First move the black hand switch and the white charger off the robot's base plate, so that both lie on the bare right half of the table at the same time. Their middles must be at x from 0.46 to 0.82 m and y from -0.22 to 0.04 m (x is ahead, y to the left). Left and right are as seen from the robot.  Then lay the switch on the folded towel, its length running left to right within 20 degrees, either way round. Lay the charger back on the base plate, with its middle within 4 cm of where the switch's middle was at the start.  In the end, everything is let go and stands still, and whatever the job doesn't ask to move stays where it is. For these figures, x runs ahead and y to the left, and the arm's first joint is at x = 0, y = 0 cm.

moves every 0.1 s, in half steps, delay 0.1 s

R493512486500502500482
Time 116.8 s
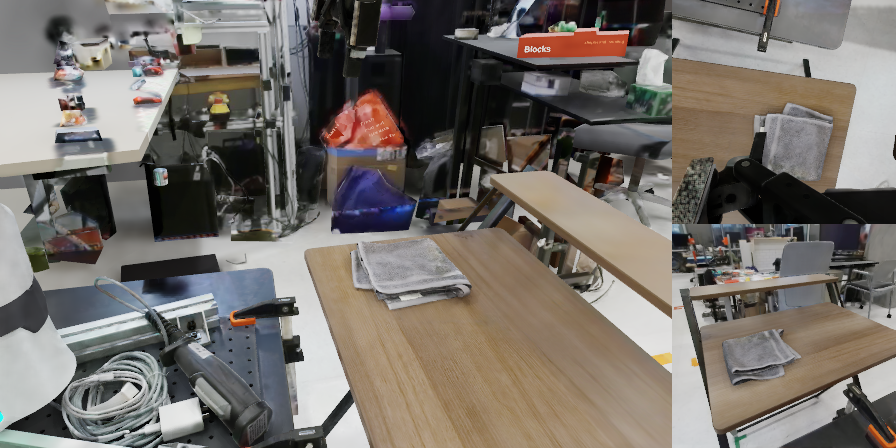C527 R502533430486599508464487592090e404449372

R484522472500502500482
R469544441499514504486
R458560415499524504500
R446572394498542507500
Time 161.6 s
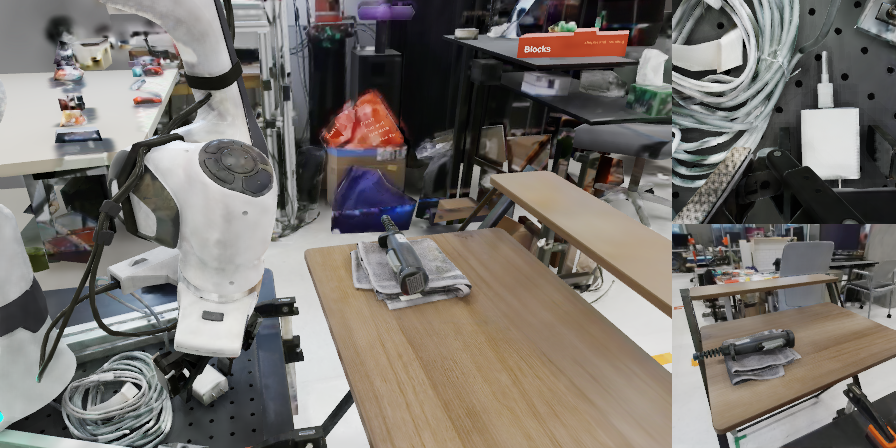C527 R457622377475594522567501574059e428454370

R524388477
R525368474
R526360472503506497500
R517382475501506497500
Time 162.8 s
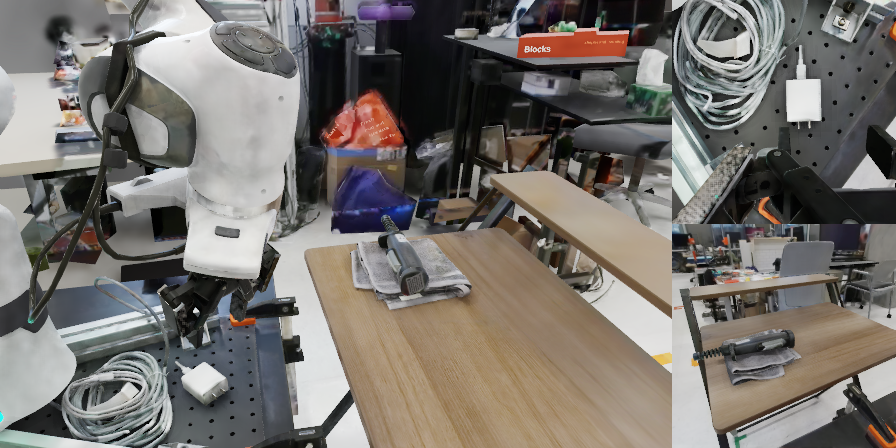C527 R464597372476594523568499574059e396450363

R495496493
R499496496
hold
hold
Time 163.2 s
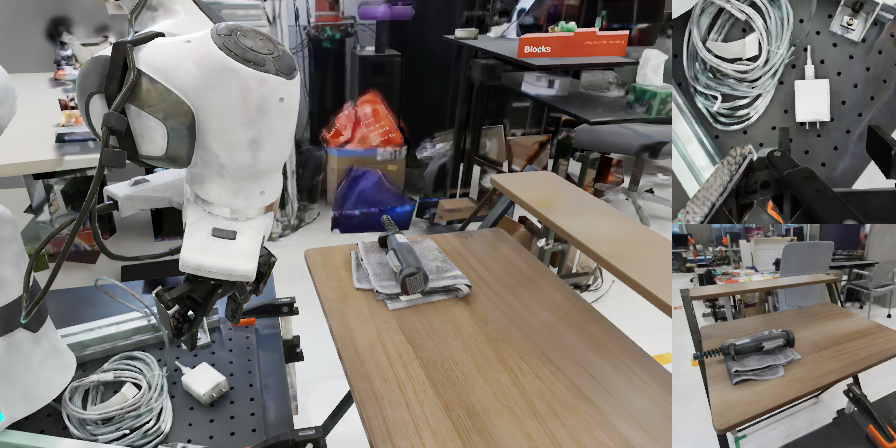C527 R463597371475594522568501573059e396450363

hold
hold
hold
hold
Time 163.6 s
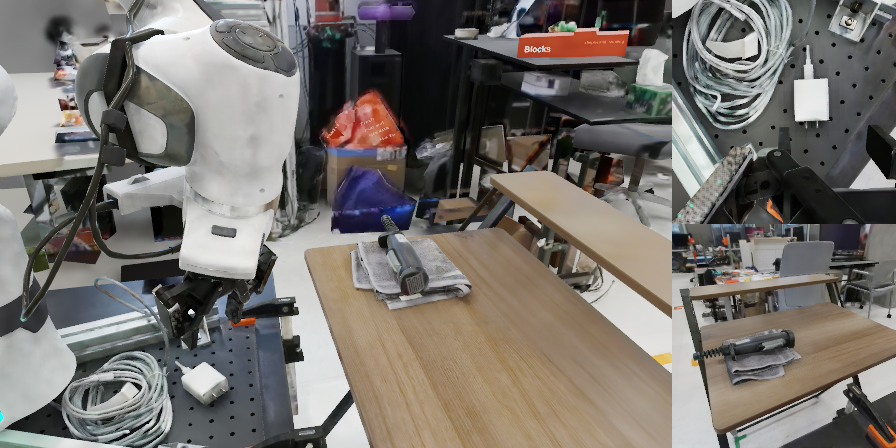C527 R463596371475594522568501573059e395450363

hold
hold
hold
hold
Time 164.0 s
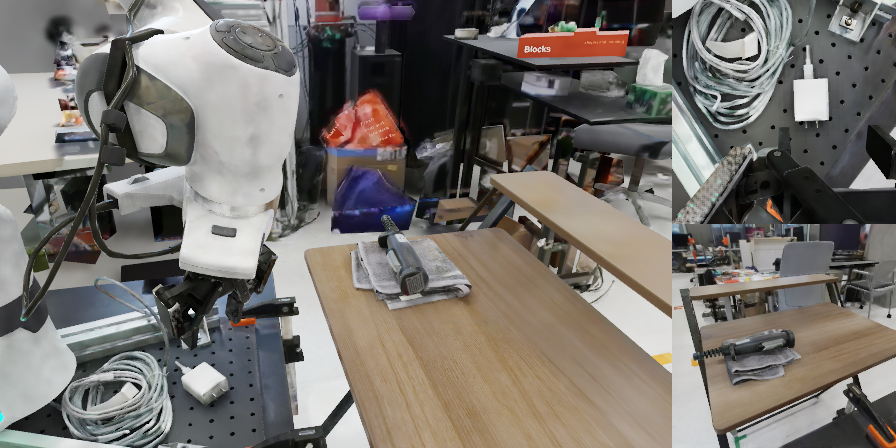C527 R463596371475594522568501573059e395450363

hold
hold
hold
hold
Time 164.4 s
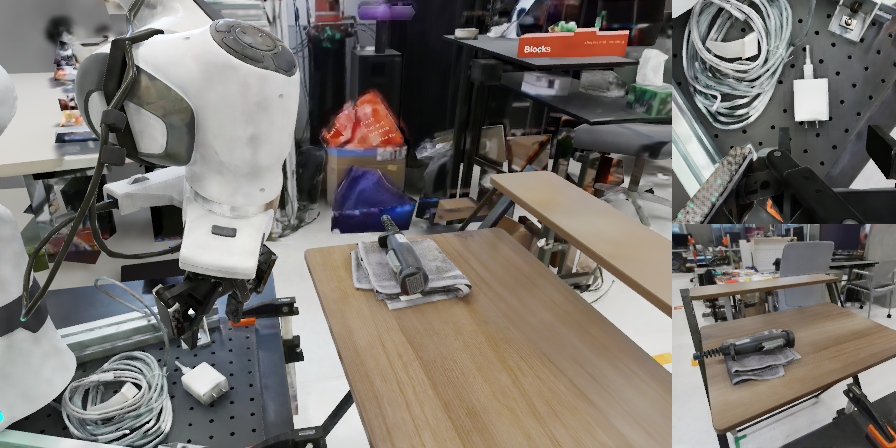C527 R463596371475594522568501573059e395450363

hold
hold
hold
hold
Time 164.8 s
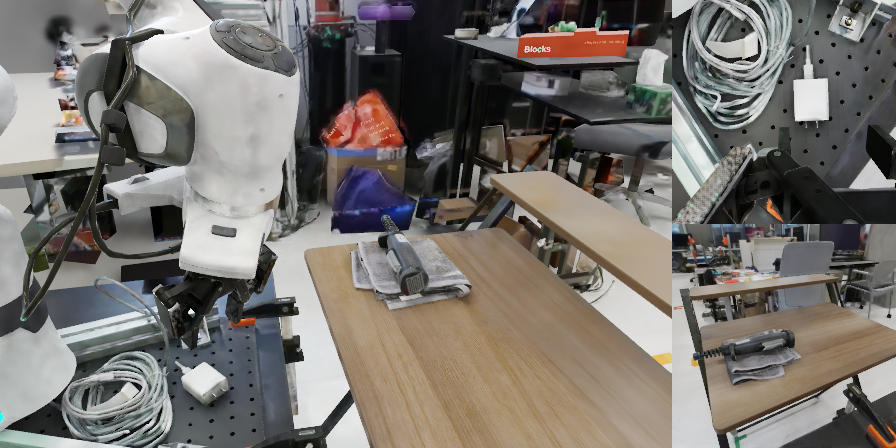C527 R463596371475594522568501573059e395450363

done
